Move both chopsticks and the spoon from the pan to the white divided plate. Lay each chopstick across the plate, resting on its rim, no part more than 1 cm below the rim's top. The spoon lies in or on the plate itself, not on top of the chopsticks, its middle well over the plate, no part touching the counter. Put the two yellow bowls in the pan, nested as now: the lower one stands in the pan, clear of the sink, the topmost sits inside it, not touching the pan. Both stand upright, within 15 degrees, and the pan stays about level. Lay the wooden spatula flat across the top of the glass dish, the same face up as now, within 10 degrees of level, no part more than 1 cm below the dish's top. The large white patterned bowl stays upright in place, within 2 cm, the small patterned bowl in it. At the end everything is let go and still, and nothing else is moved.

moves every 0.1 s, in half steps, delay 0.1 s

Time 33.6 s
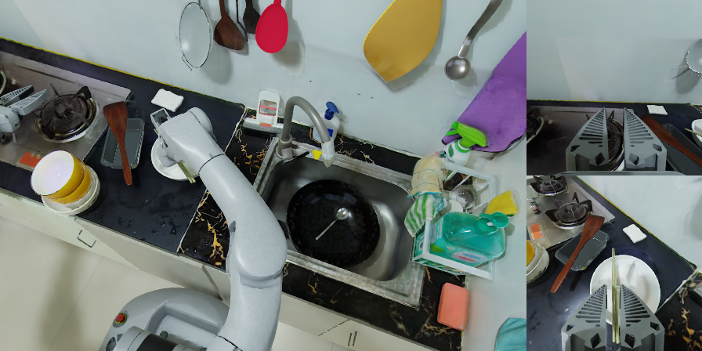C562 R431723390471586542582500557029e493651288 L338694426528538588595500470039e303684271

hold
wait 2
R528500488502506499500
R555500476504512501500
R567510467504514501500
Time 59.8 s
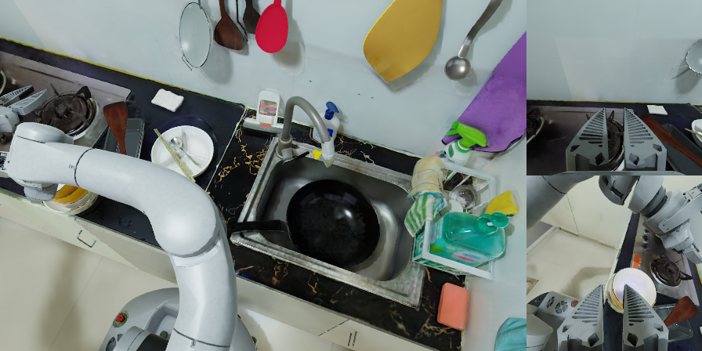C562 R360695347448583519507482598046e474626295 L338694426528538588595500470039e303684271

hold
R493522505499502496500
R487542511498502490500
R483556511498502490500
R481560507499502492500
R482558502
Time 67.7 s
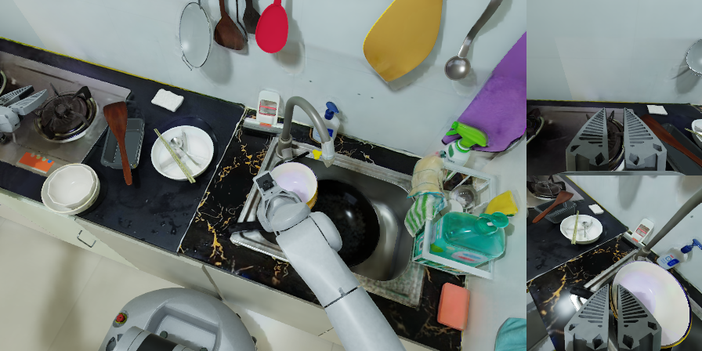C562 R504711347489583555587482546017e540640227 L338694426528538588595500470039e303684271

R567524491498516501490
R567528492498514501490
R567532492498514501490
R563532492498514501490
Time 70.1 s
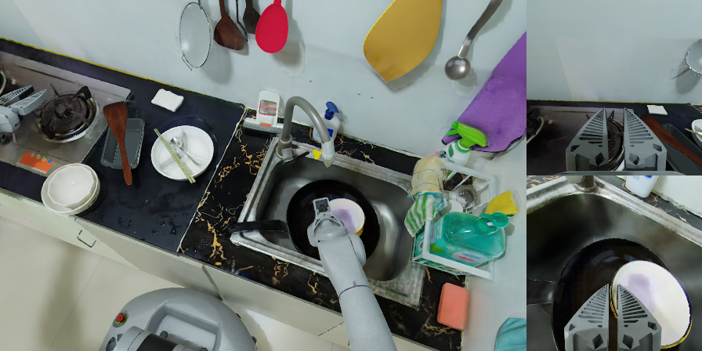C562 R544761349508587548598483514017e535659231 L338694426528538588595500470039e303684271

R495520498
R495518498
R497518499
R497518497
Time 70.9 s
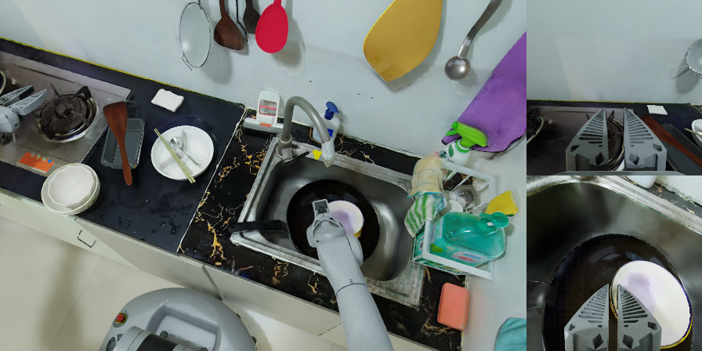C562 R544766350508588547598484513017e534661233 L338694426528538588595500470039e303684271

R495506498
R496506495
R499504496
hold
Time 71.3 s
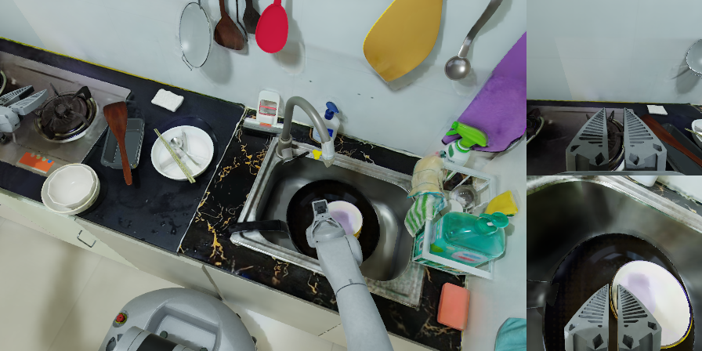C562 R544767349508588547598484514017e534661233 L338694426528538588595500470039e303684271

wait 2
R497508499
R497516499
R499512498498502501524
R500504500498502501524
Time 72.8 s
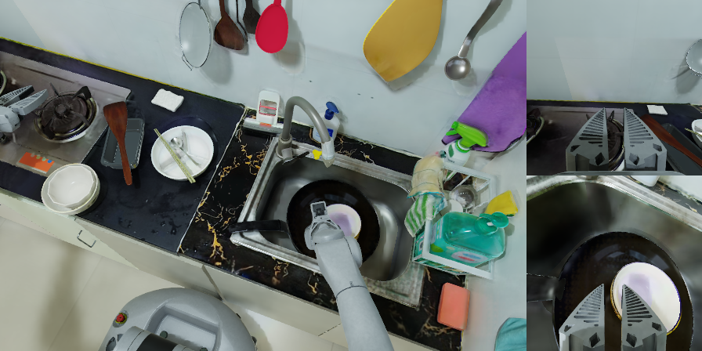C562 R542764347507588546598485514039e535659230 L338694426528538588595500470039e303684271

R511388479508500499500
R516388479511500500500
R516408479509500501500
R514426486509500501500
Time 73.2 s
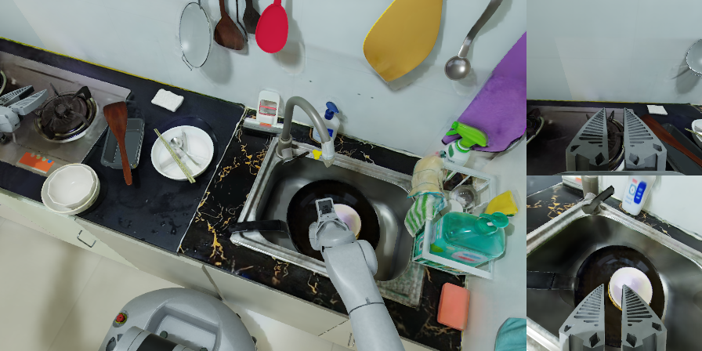C562 R543744342507586550598484514039e538652222 L338694426528538588595500470039e303684271

R508460493e500494477
R504482501
R496518484
R498510490
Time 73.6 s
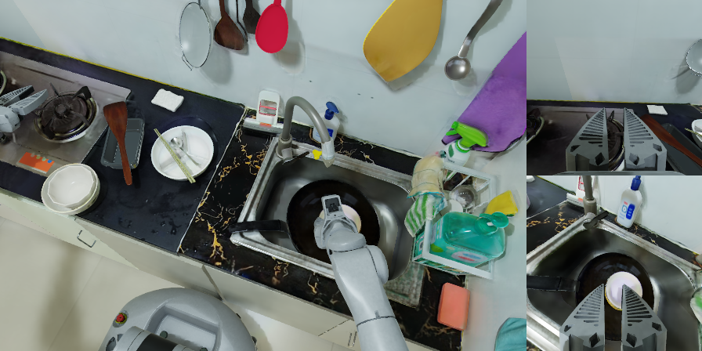C562 R544735342507584554598484513039e538649217 L338694426528538588595500470039e303684271

R501504496
R499504498
hold
hold
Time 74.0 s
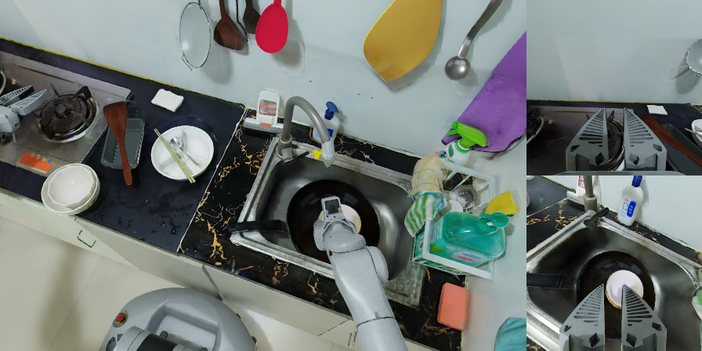C562 R544736341506585553598484513039e538649217 L338694426528538588595500470039e303684271

hold
hold
hold
hold
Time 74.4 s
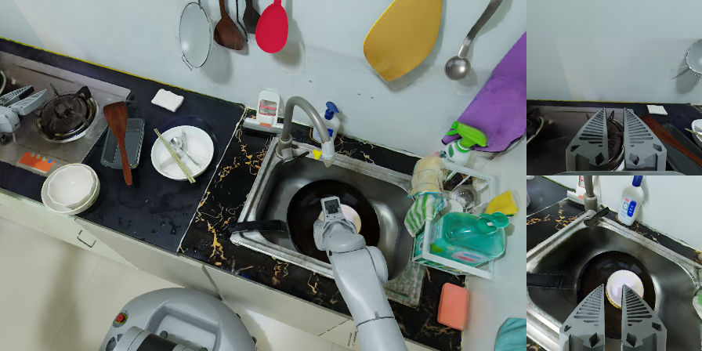C562 R544736341506585553598484513039e538650217 L338694426528538588595500470039e303684271

hold
hold
hold
hold
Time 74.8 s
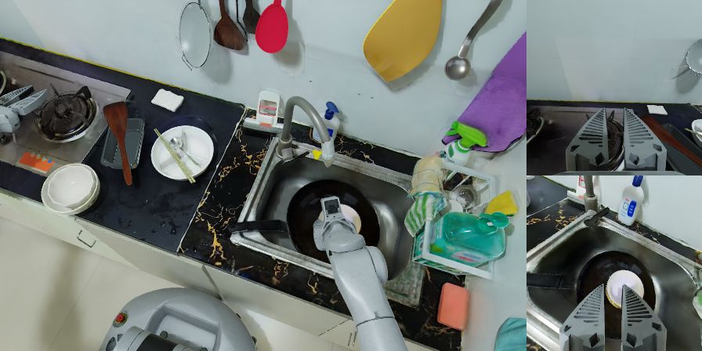C562 R544736341506585553598484513039e538650217 L338694426528538588595500470039e303684271

hold
hold
hold
hold
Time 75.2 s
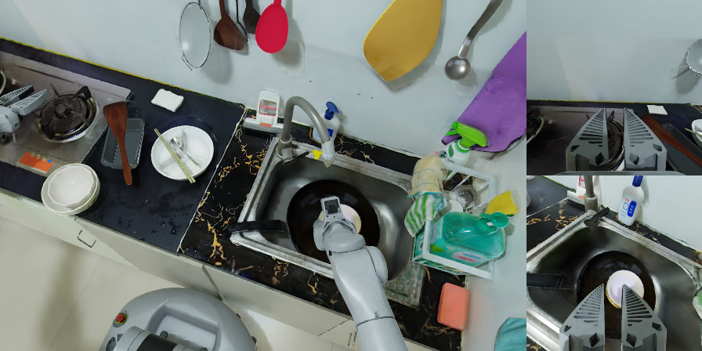C562 R544736341506585553598484513039e538650217 L338694426528538588595500470039e303684271

done
